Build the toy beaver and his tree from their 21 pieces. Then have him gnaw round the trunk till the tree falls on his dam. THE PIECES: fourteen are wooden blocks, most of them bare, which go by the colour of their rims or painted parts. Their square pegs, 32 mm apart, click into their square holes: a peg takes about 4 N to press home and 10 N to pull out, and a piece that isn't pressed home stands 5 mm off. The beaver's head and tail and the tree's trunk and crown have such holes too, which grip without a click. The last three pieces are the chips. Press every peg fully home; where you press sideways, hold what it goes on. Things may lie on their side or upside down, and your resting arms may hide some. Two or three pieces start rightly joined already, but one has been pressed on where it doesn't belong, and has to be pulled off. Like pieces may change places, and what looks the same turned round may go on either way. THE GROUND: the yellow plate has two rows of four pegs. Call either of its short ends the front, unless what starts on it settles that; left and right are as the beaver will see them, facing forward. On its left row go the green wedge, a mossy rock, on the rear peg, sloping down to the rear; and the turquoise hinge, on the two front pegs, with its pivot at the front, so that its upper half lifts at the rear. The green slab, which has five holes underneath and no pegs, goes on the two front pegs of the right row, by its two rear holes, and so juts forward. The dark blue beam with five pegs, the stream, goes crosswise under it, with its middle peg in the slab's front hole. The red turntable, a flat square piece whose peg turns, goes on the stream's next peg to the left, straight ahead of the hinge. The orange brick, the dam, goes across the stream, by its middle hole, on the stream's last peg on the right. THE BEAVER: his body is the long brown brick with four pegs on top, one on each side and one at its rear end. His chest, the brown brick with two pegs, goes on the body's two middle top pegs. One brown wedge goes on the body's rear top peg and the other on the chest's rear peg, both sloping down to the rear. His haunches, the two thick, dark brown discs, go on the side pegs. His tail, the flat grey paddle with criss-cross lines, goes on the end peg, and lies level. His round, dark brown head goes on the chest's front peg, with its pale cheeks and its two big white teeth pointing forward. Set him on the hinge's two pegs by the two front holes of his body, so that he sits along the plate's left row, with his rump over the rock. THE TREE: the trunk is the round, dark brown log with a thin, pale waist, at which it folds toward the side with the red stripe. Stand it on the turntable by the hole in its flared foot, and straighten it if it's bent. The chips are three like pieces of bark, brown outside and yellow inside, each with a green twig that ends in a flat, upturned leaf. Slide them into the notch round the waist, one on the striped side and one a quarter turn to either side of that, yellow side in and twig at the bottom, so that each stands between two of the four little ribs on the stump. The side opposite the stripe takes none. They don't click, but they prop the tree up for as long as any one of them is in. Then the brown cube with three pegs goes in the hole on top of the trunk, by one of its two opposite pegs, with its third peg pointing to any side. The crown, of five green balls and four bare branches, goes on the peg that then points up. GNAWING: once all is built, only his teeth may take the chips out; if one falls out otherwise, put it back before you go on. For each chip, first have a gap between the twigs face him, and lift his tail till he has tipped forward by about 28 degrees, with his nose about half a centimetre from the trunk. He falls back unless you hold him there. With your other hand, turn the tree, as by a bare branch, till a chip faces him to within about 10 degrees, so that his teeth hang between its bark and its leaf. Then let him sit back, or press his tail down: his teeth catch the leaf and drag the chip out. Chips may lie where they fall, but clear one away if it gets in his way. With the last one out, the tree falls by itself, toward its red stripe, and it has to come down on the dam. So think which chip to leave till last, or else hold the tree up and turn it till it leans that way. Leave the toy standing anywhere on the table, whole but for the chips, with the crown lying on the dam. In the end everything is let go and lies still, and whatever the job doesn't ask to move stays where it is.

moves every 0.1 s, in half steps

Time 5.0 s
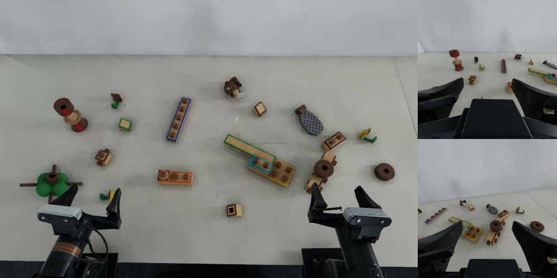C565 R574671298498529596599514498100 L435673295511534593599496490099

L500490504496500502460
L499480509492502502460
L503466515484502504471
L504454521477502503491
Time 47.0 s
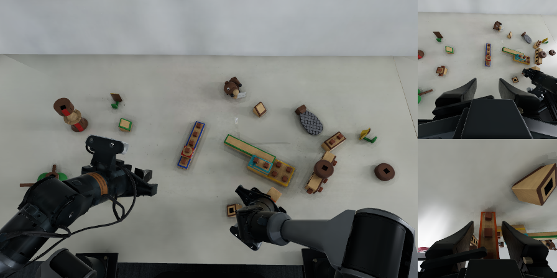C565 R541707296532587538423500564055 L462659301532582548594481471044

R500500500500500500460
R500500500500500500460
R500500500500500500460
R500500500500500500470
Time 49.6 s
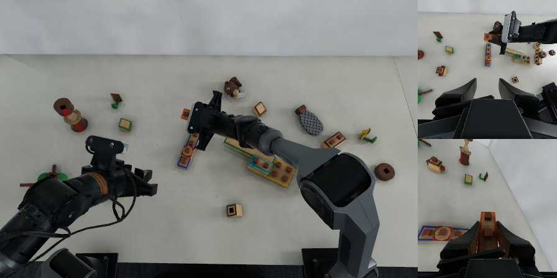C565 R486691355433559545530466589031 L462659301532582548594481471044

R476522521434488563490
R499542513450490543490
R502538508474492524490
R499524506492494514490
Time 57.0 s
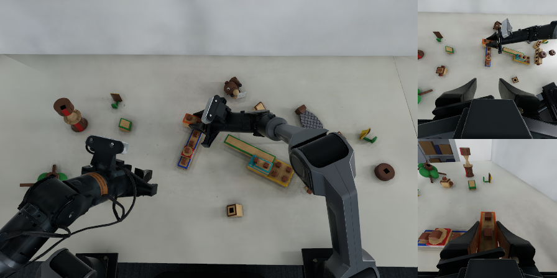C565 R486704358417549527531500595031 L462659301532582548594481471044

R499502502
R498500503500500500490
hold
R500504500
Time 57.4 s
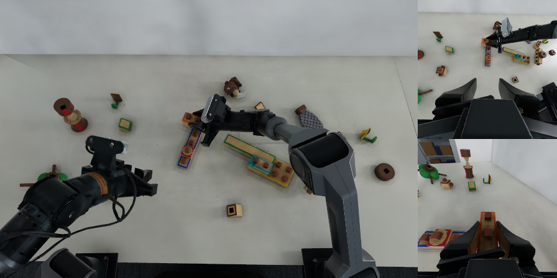C565 R486704358417549527531500595031 L462659301532582548594481471044

R501506498
R501506498
R501506498
R501506498
R501506498
R501506498
R501506498
R501506498
R500506500
R500506500
R502504501
R502504501
R502504501
R502504501
hold
R503512495498500496490
R507520488497500494490
R509524489495502493490
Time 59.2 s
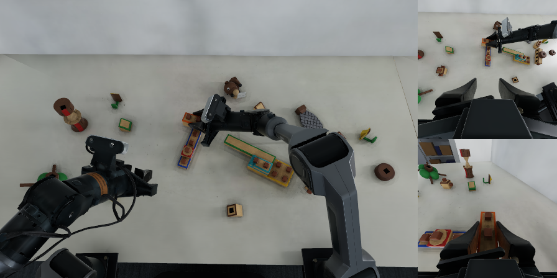C565 R486704358417549527531500595031 L462659301532582548594481471044

R511526488495502493490
R511526488497502494490
R512524486499500497490
R513522489496500500490
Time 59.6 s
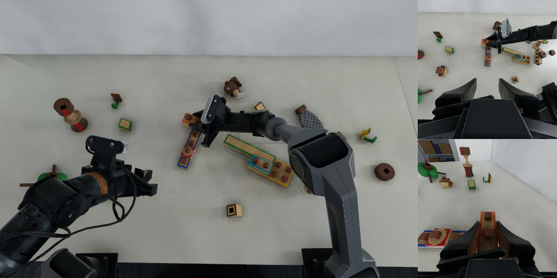C565 R486705358418550527531499595031 L462659301532582548594481471044

R515520490491500504490
R508520491487500499490
R504522489485500494490
R504524489489500487490
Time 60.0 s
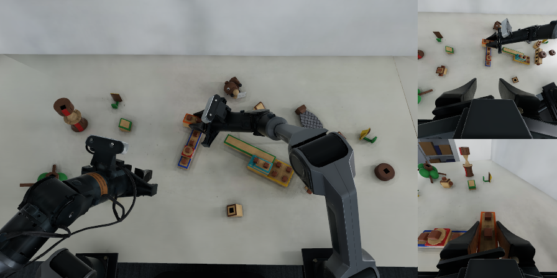C565 R486705358418550526531502595031 L462659301532582548594481471044

R503524488496500484490
R505524487504500489490
R508522486508500493490
R511522488506502501490
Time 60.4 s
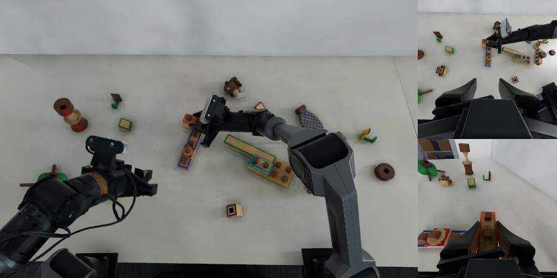C565 R486705358419551527531499595031 L462659301532582548594481471044

R514522492502502508490
R514522492495500504490
R509524492488498500490
R505526491487498495490
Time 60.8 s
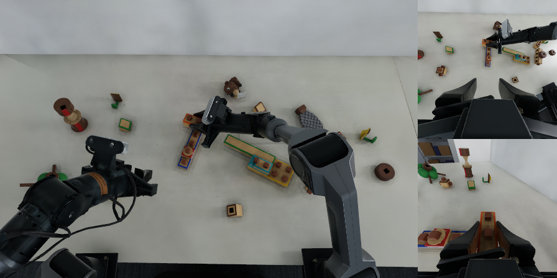C565 R486705358417549528532500595031 L462659301532582548594481471044

R504526489487498490490
R504526489493500492490
R504526489497500494490
R503510495501500498490
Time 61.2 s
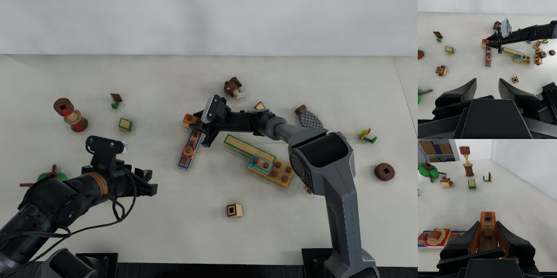C565 R486705358418550526531501595031 L462659301532582548594481471044

R498496499503500502490
R497492501
R497490501
R497492501
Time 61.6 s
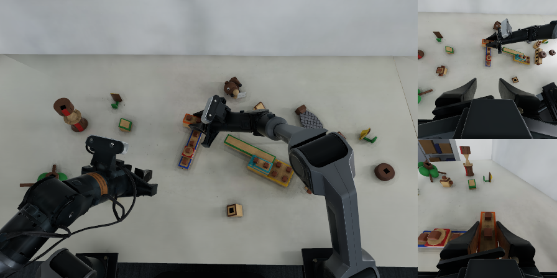C565 R486705358418550526530500595031 L462659301532582548594481471044

R499492502
R497492501
R497492501
R497492501
R497492501
R497492501
R497492501
R500494500
R500494500
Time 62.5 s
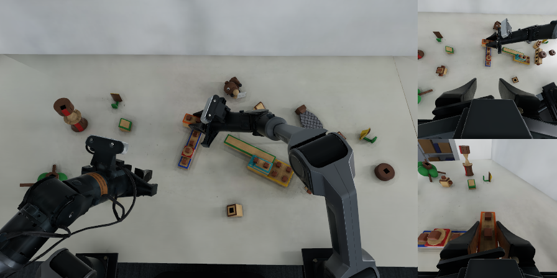C565 R486705358418551527531500595031 L462659301532582548594481471044

R500494500
R500494500
R500494500
R500494500
R500496500
R500496500
R500496500
R500496500
hold
R502498501501500503540
R503500502501500503540
R517492498502500501540
R532482493500500500530
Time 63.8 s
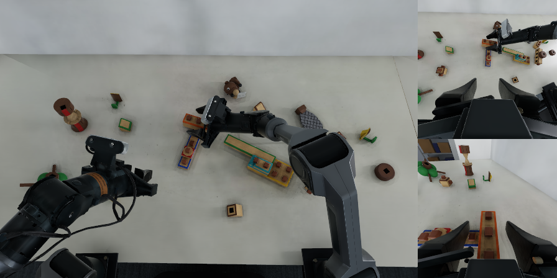C565 R487705357418551527532500595077 L462659301532582548594481471044

R557458489503502502515
R576438488510502503506
R587416525527516497500
R589400563543530490500
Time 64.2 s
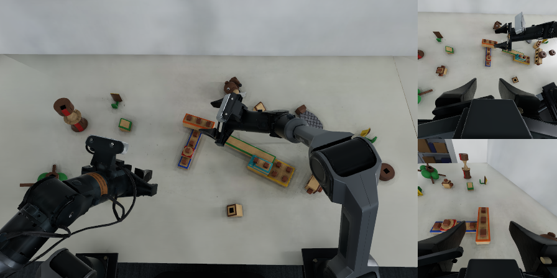C565 R499694358420549536537492593087 L462659301532582548594481471044

R602400591548544477500
R619408603547556467500
R650430589535566455500
R671444571525572448500
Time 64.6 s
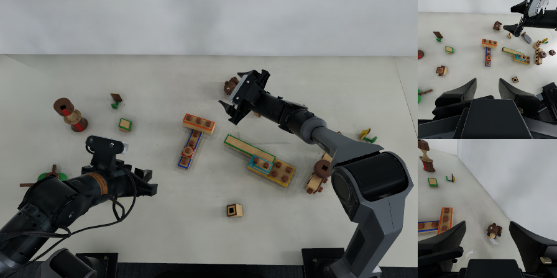C565 R517678373446548569557461572087 L462659301532582548594481471044

R677482517494564441500
R674514466470556439500
R632542419449536452500
R575542421452514470500
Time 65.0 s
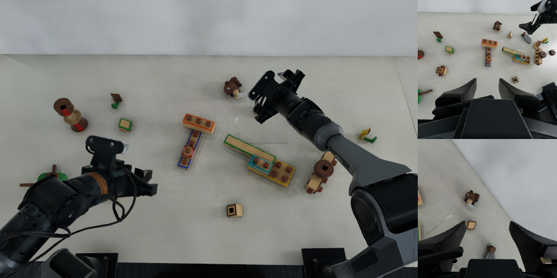C565 R542678368484567572562450560087 L462659301532582548594481471044

R542556390439502481500
R513560365433488489500
R498562339425480494500
R476560341429472503500
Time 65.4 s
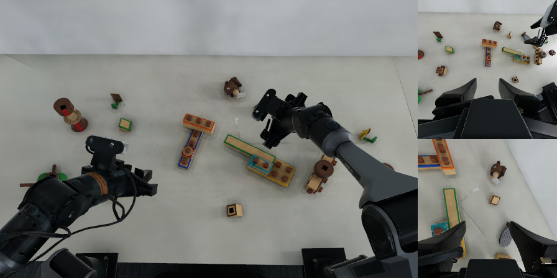C565 R545686349487588546557468576087 L462659301532582548594481471044

R462558349436470511500
R463562388452476512500
R469568422465482508500
R478562462482490503500
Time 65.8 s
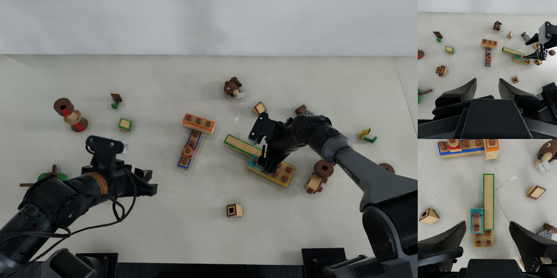C565 R539696328477596515547498588087 L462659301532582548594481471044

R486558485490494501500
R493536500
R496522507
R499512506
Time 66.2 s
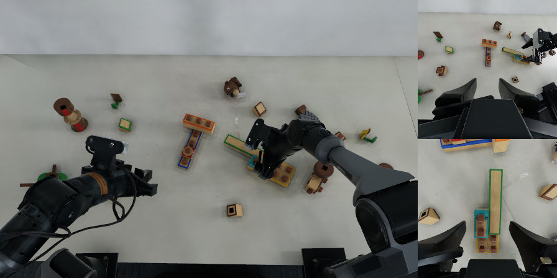C565 R538700327476596512546500589087 L462659301532582548594481471044

R500512504
R501512503
R501512503
R501508503
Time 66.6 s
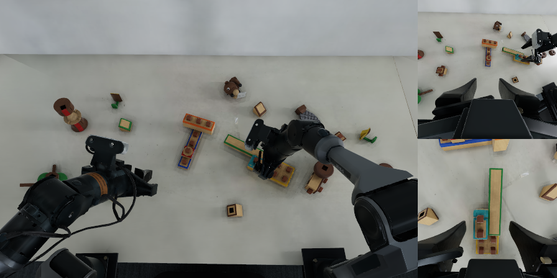C565 R538701327476596512545500589087 L462659301532582548594481471044

R501504503
hold
hold
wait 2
R496510502
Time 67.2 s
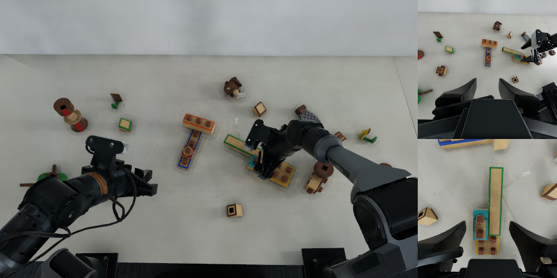C565 R538702327476596511545501589087 L462659301532582548594481471044

R493522505
R490532506
R490538506
R492538502
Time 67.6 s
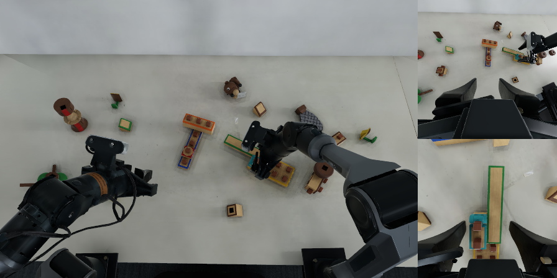C565 R536707328476596512545500589087 L462659301532582548594481471044

R493536500
R494528499
R494522499
R497514498
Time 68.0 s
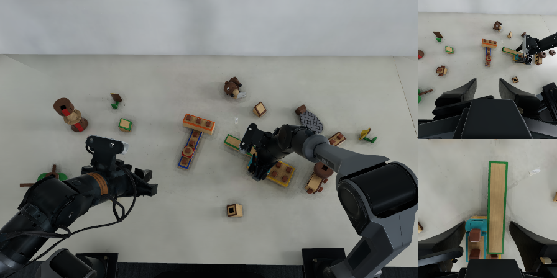C565 R535711329476596512545500589087 L462659301532582548594481471044

R500508496
R500502496
R500502496
R500502496
R500502496
R502502497
R502502497
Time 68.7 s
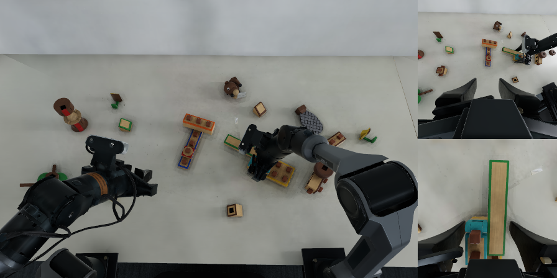C565 R535712329476596512545500589087 L462659301532582548594481471044

R501500498498500499460
R501500498498500499460
R501500498500500500460
R500500500500500500460
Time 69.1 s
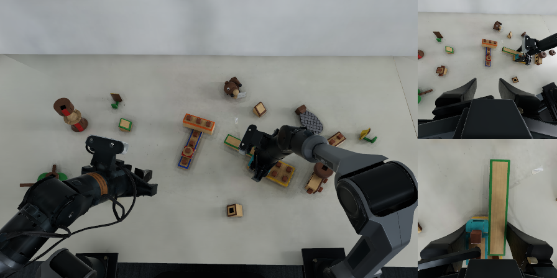C565 R535712328476596512545500589063 L462659301532582548594481471044

R500500500500500500460
R500500500500500500460
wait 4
R500480500
R500460500
R470434508500494500490
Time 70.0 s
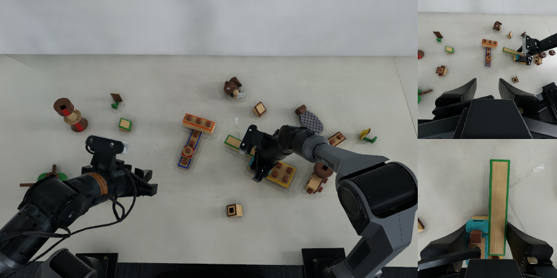C565 R535710328477597510545501589063 L462659301532582548594481471044

R441410519502488501490
R393416526504482500490
R362432524504478500490
R375480513503480502490
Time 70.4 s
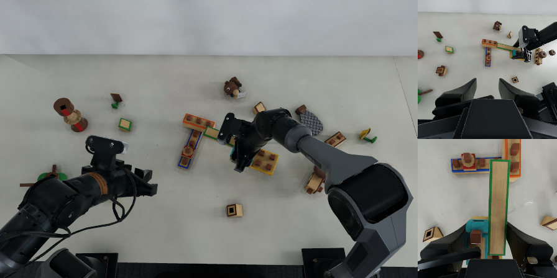C565 R518700331476597509535500594063 L462659301532582548594481471044

R405522505500486500490
R449540501500492500490
R473538507
R485514514505502503490
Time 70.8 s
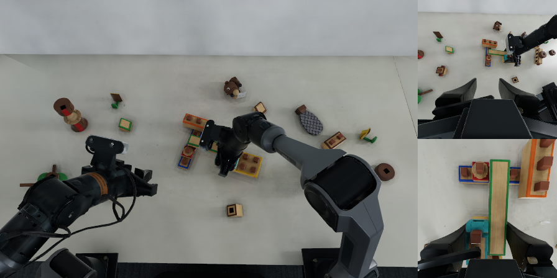C565 R510707329477597505530502595063 L462659301532582548594481471044

R489500515507502504490
R492492509505502503490
R492490509
R495490509
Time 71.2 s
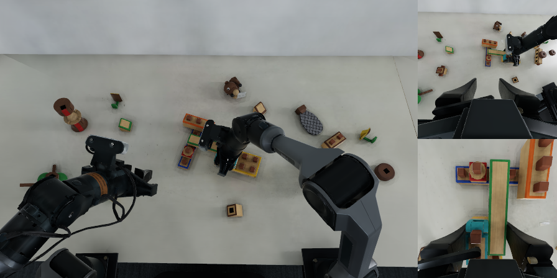C565 R509708330477597506531501595063 L462659301532582548594481471044

R495490509
R495492509
R494492506
R495492504
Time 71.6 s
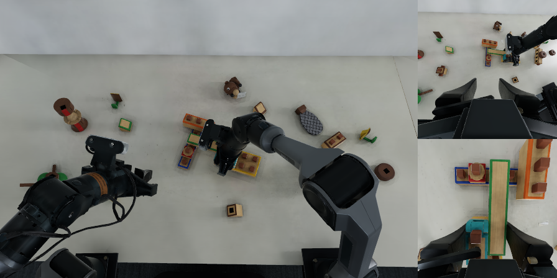C565 R509708331477597507531501595063 L462659301532582548594481471044

R496492502
R498494503
R498494503
R498494503
R498494503
R499496502
hold
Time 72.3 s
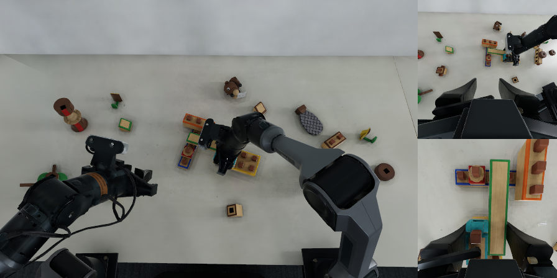C565 R509707331476597508531500595063 L462659301532582548594481471044

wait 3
R499502497
R498504496
R497506494
R498508492
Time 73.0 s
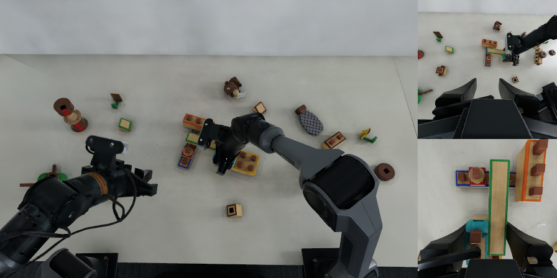C565 R508707331476597508531499595063 L462659301532582548594481471044

R499510490
R502512489
R503512490
R505510491
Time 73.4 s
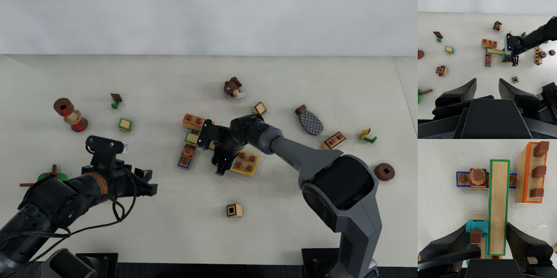C565 R508707331475597509531499595063 L462659301532582548594481471044

R505510491
R505510491
R505510491
R504508493
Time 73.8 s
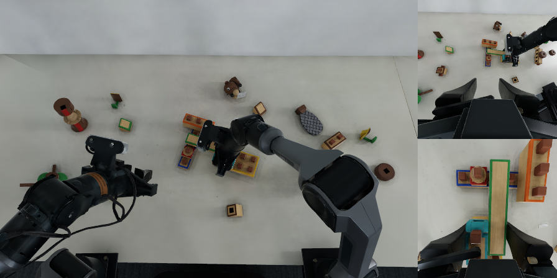C565 R508708330476597508531499595063 L462659301532582548594481471044

R502504497
hold
hold
R501504498499500502490
R502504497
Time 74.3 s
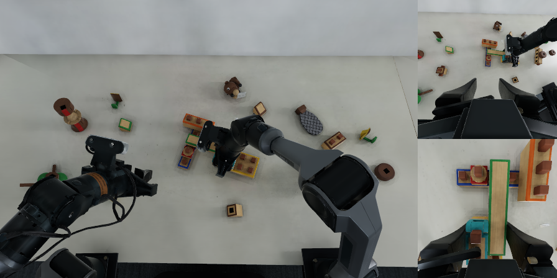C565 R508708330476597508531500595063 L462659301532582548594481471044

R501504498
hold
hold
hold
R502500501
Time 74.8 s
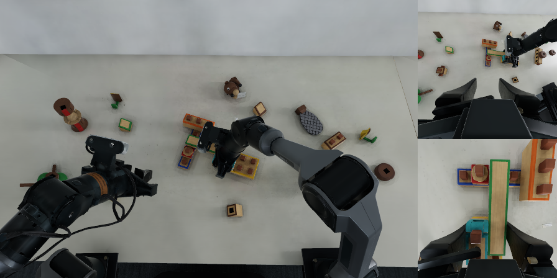C565 R508708330475597508531500595063 L462659301532582548594481471044

R503500502
hold
R502502501
R502504501
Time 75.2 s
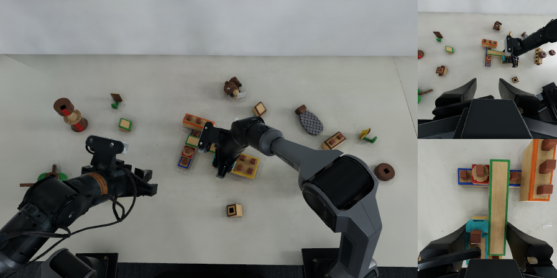C565 R508709329475597508530500595063 L462659301532582548594481471044

R502506501
R502508501
R502510501
R500512500
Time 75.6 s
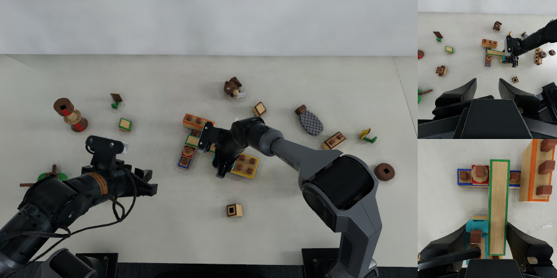C565 R508709330475596508531500595063 L462659301532582548594481471044

R498514496
R498514496
R499512497
R502510497
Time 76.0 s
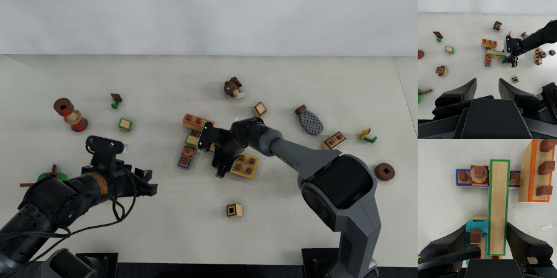C565 R507709330474596509531499595063 L462659301532582548594481471044

R502510497
R502510497
R502510497
R503510495
R505508496
R505508496
R503508495
R503508495
R503506495
R502506497
R502504497
R502504497
R501502498
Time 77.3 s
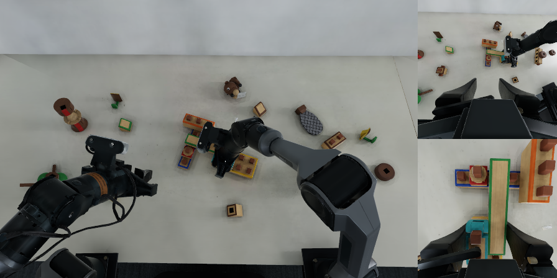C565 R507710330474596509531499595063 L462659301532582548594481471044

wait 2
R503498499
R503492499
R503486499
R503478499
R508474502
R512470507
R511472509
